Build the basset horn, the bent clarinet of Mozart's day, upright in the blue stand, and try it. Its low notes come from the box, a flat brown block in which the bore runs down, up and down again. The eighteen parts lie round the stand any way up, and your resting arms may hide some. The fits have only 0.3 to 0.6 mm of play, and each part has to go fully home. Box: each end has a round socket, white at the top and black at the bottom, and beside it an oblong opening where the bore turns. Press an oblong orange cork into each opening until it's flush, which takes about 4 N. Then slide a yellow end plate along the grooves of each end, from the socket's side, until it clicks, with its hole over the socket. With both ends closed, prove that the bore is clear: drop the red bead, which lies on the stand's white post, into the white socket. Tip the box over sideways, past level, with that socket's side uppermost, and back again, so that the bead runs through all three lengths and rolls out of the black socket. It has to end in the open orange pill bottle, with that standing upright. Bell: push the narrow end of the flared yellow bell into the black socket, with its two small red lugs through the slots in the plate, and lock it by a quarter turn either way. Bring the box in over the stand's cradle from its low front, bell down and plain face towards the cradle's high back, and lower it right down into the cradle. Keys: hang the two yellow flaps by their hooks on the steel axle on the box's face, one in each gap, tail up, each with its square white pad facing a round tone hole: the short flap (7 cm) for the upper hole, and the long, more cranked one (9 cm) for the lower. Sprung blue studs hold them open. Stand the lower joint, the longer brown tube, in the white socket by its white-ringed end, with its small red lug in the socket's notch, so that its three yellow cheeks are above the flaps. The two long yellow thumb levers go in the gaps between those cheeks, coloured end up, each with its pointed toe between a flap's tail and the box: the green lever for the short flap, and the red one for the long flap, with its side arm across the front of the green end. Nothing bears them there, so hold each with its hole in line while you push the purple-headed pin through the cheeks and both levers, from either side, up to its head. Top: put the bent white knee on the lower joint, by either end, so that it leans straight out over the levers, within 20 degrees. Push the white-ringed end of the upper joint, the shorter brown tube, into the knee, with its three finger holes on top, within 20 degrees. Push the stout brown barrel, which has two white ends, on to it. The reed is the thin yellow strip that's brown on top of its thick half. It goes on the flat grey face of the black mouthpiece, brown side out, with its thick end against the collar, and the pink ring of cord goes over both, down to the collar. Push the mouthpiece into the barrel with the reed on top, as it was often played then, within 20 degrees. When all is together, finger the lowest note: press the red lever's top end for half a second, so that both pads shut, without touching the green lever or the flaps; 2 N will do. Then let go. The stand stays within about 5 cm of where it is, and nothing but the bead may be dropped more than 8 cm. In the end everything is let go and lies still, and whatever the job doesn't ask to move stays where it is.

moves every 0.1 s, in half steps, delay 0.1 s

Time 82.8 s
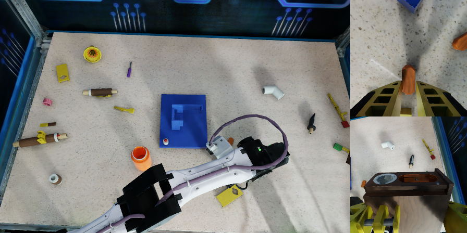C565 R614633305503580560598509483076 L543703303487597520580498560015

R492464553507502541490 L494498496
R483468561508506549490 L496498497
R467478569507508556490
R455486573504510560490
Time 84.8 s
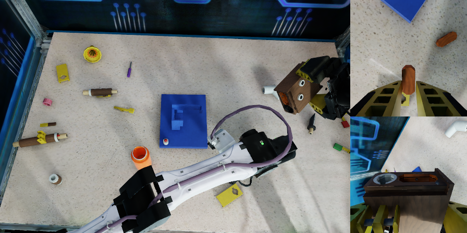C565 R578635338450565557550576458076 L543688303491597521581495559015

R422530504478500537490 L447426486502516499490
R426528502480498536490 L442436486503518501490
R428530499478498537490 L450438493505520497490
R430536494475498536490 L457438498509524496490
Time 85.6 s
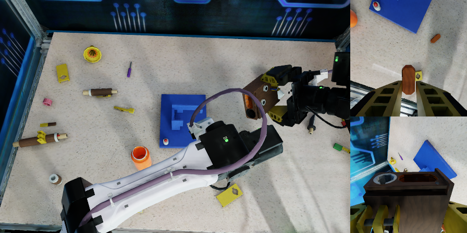C565 R559645337433559545527576440076 L529660298504596527590485541015

R442538477470496534490 L496446524523530489490
R442540472468494535490 L497442526526534490490
R452532474474494530490 L502458528524526491490
R453538467468494531490 L504450531529528491490
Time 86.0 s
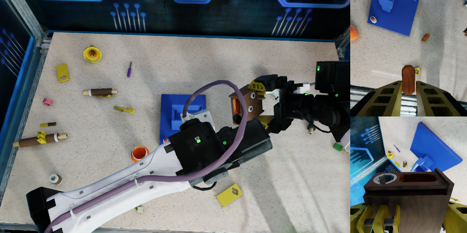C565 R552651334426556537517569430076 L526649298514593533594477525015

R454542460465494534490 L506446535532530489490
R456552450458492538490 L521452543539534488490
R459554442455492540490 L534458552543536488490
R470544446460492537490 L553484559541528489490
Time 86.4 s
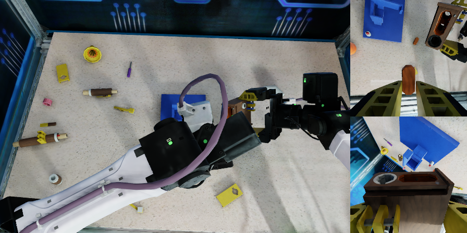C565 R547658329419552529509558419076 L524641300525588539595470507015

R477532451467492533490 L563506561535522490490
R483522459472492529490 L562520559529514491490
R487516464477492526490 L557518555524510491490
R488512470482492522490 L548512548522506490490
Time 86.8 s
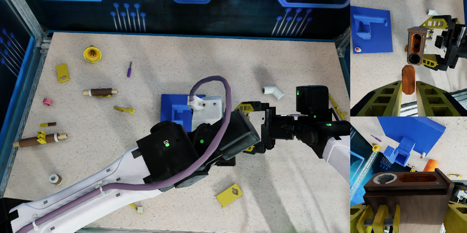C565 R545664323414546522503547412076 L529641304533583545594468491015

R492514469481494520490 L542518542516502492490
R494516469480494518490 L536526538513500496490
R498516468480494518490 L533528535512498497490
R499516470480494518490 L531534536510496497490
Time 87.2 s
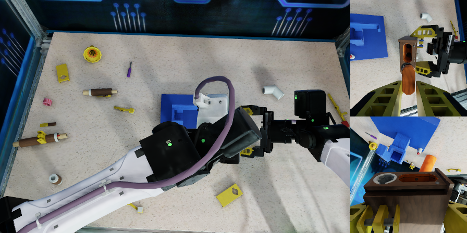C565 R544665321411542519501542409076 L532641306536580548593466487015

R499518470480494518490 L531538536510496497490
R498518468480494518490 L531540536508496498490
R499514470482496518490 L531540536508496498490
R498510472485496516490 L528534535508496498490
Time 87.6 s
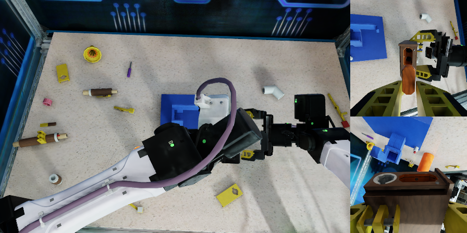C565 R544667319410540517500538407076 L533642307537580548593465487015

R496504478489496514490 L526534532508496498490
R495500480491494513490 L525534530506496499490
R495500480492494511490 L525534530506496499490
R497500479490494511490 L525530530506496499490
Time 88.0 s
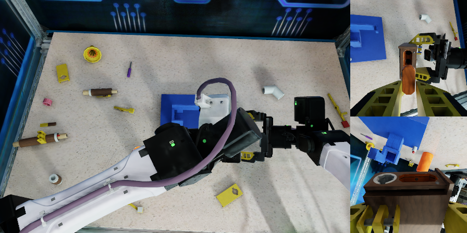C565 R544668319409538516499536407076 L533643307537579549593465487015

R498502481491496509490 L522526527506498499490
R498502486492496506490 L518512520507498497490
R498502492495498504490 L514496511506500495490
R500502496 L510488506505500493490
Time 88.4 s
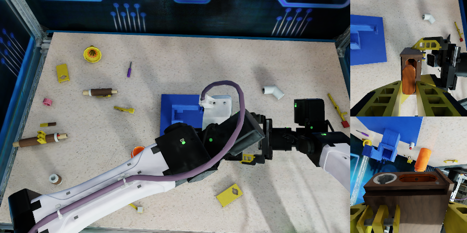C565 R544668317407535514499534406076 L535648310535579550594467488015

R501504497 L505490502
R502504499 L502494499
L498498496
L498498496
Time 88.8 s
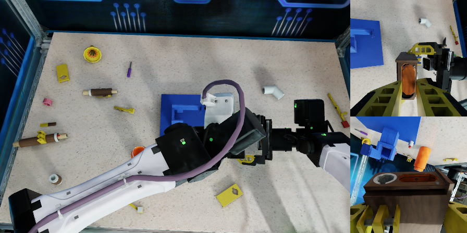C565 R544668316407534513499533406076 L536647311537577552593465487015

L498498496
L498498496
L498498496
L498498496
L498498496
L498498496
L496498497
L496498497
L499500498
L501504502496500502490
L504508503
L504512505495502503490
L507516505493502503490
L507522505492502506490
L510522506493502503490
L512516506495502503490
L511510504
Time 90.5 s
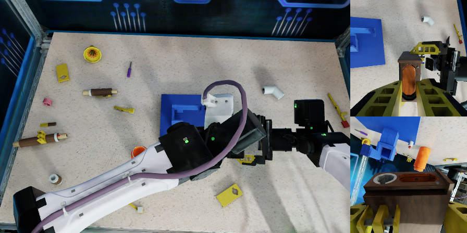C565 R544668316407534513499533406076 L536649312535579551594467488015

L512510506
L512512506
L512512506
L510514506
L508516507
L508516503
L510518497496504500490
L512518497496504500490
L513518496495504498490
L516514497495504498490
L517512498495504498490
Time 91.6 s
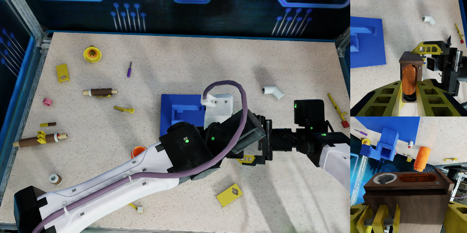C565 R544668316407534513499533406076 L536650312534579551594467488015

L516512501
L513512505
L513512505
L513512505
L513512505
L512512503
L511510504
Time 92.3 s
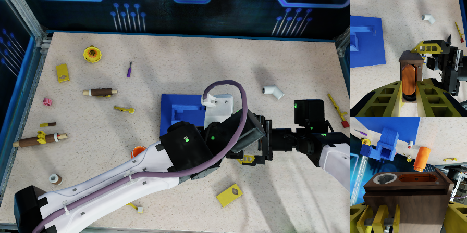C565 R544668316407534513499533406076 L536651312534580550594467488015

L511504504
L508498503
L505496502
L503494501
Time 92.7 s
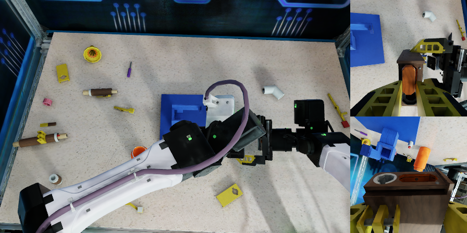C565 R544668316407534513499533406076 L537652312535581548594467487015

L503494501
L500494500
L500494500
L500496500
L500496500
L500496500
L500496500
L500496500
L500496500
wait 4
L499496503
L500494504
L497496504
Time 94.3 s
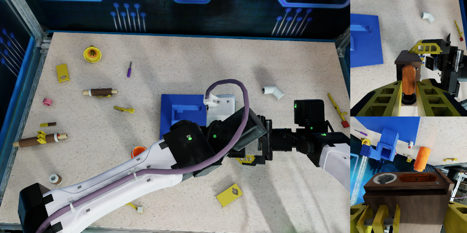C565 R544668316407535513499533406076 L538651312536580548593466487015

L493506503
L493512499
L493514495
L495514494
L496514491
L497512493
L497512495
L496512500
L493512503
L494512501
L495514498
L495514498
L495514498
L495514498
L495514498
L495514498
L495514498
L495512498
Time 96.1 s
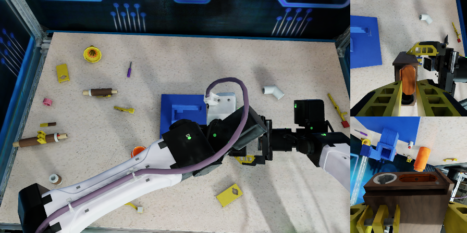C565 R544668316407535513499533406076 L538651313537579549593465487015

L496508500
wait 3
L494492496
L490482494497500499490
L490482494
L490482494
L492482493
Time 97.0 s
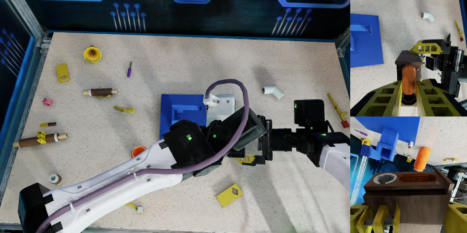C565 R544668316407535513499533406076 L538652312535580548593466487015

L492482493
L495480494
L498478496
L499480498
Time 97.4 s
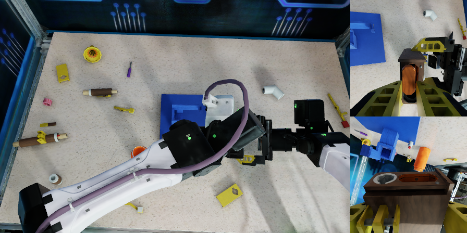C565 R544668316407535513499533406076 L537652312534581547594468487015

L499484498
L499490498
L500492500
L500494500
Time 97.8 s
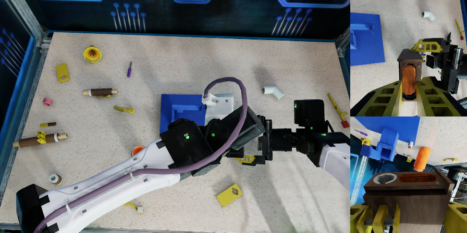C565 R544668316407535513499533406076 L536650312535581547593467487015

hold
hold
hold
hold
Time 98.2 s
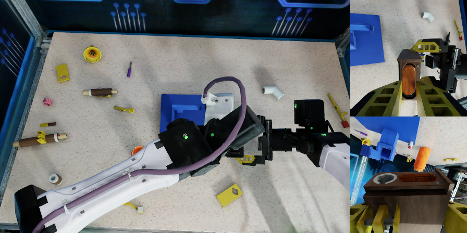C565 R544668316407535513499533406076 L536650311536581547593466487015

hold
L505502502
L510504502
L510506502
L510508502
L510514502
L511514504
L510516506
L509518509
L507518510
L506520508
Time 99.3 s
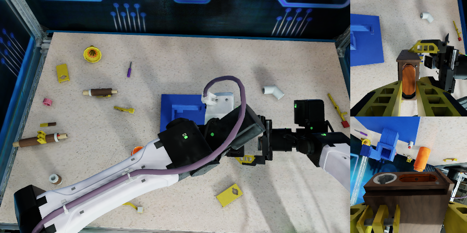C565 R544668316407535513499533406076 L536649312536580547593466487015

L508522503
L510524497
L512524497
L513524494
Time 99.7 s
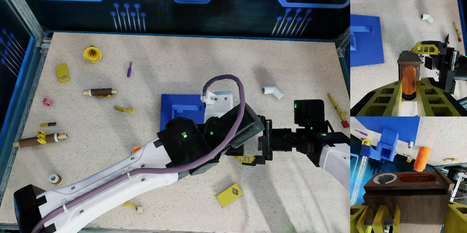C565 R544668316407535513499533406076 L536649312536580548593465488015

L512524497
L513522498
L508522503
L507522505
L509524505
L510524502
L510524502
L510524502
L510524502
L510524502
L509524500
L506524499
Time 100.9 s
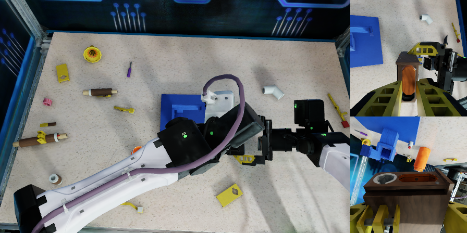C565 R544668316407535513499533406076 L537649313537579548593464488015

L504522498
L504518500
L503516501
L503512501
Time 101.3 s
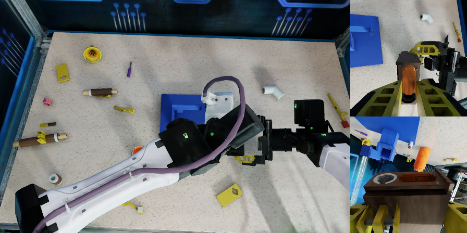C565 R544668316407535513499533406076 L537650313537580548593465488015

L500510500
L500504500
hold
hold
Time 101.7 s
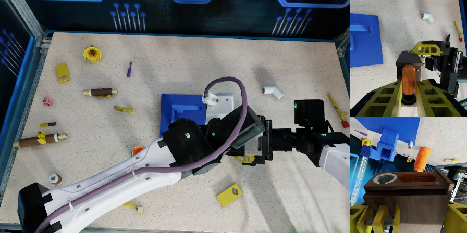C565 R544668316407535513499533406076 L537651313536580548593465488015

L501500497
L504498494
L499500498
L496502502
L496502497
L497504493
L500504491
L500502491
R497496499 L501500493
R497496499 L501498493
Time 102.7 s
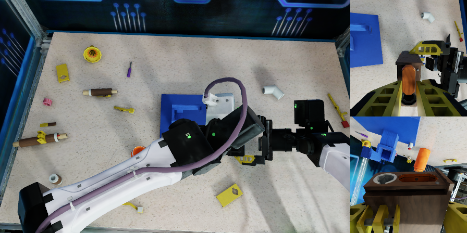C565 R544668316407535513499532405076 L538652313536580548593465488015

R497496499 L500498496
R497496499 L497498499
R497496499
R497496499 L497500499
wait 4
L496492495
L494482492499502503490
L494482492
L494482492
L497480495
L500480496
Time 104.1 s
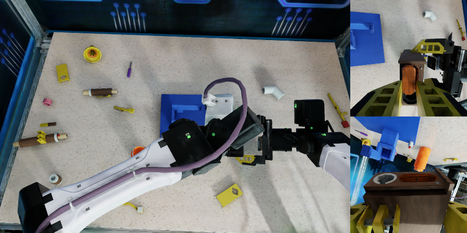C565 R544668316407534513499533405076 L537652312535581547594467488015

L500478496
L503478496
L503482496
L501490497
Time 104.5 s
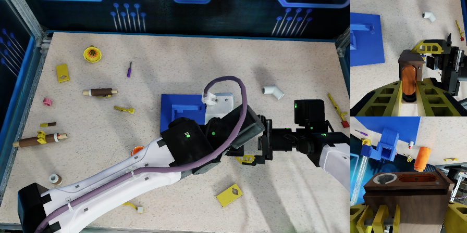C565 R544668316407534513499533405076 L537650312535581547593466488015

L500498496
hold
hold
hold
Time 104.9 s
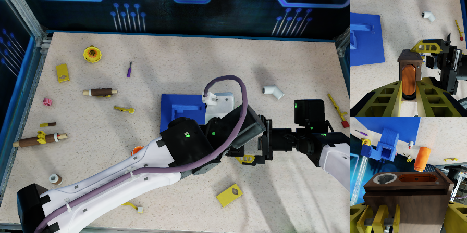C565 R544668316407534513499533405076 L537650312535581547593467488015

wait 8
L502500504
L503500507
L504502509
L504506509
L502512508
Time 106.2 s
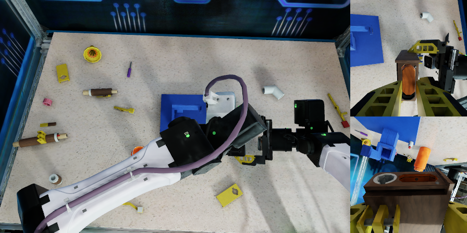C565 R544668316407534513499533405076 L537649312536581547593466487015

L502512508
L503512510
L503514510
L501514511
L498514510
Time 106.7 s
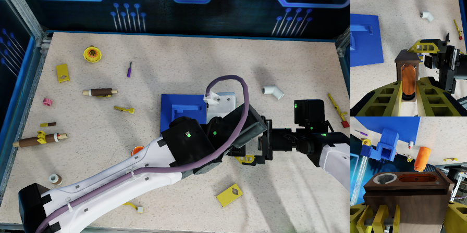C565 R544668316407534513499533405076 L537650312536581547593467486015

L500516504
L502516499
L502516499
L501518502
L501516502
L504516503
L501516506
L498516510
L500516509
L499516507
L499518507
L499518507
L499518507
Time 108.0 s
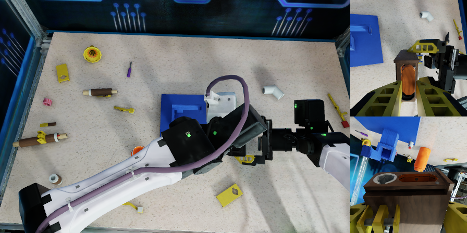C565 R544668316407535513499533405076 L538650312536581547593466486015

L498516505
L499512503
L499506503
hold
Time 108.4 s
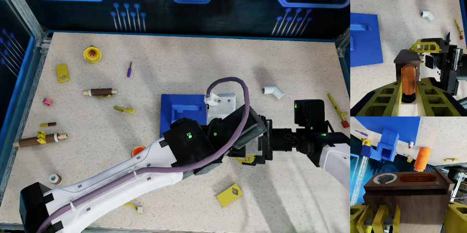C565 R544668316407535513499533405076 L538651312536581547593466486015

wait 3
L497498504
L496496506
L495498507
L492498506
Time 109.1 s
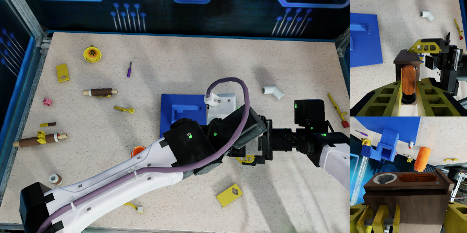C565 R544668316407535513499533405076 L538652312536581547593466486015

L494500501
L496502495
L497500495
L502494495
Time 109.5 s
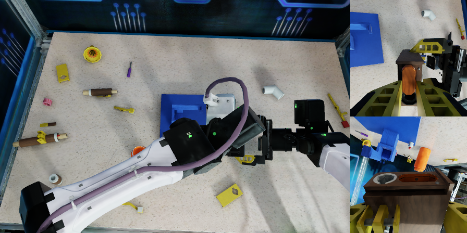C565 R544668316407535513499533405076 L537653313536581546593467487015

L502492495
L503490496
L499490503
L496490506
L500492500
L503492496
L503492496
L501492497
L502492499
L502492499
L502492499
L500492500
L500492500
L500492500
L500492500
L499492503
L499494503
hold
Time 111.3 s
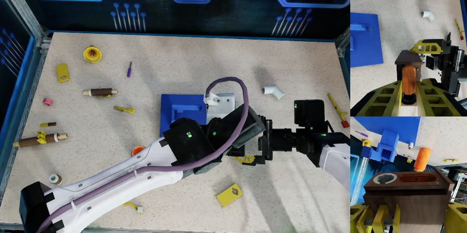C565 R544668316407535513499533405076 L538652313536581547593466487015

hold
hold
L496492497
L495484494
L492480493
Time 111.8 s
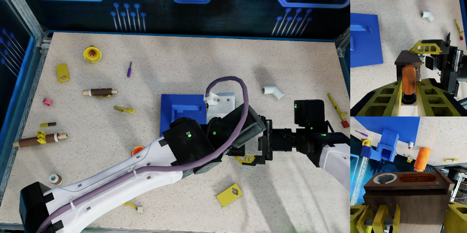C565 R544668316407535513499532405076 L538651313536581547593466487015

L489482490
L489490492
L489494492
L493492495
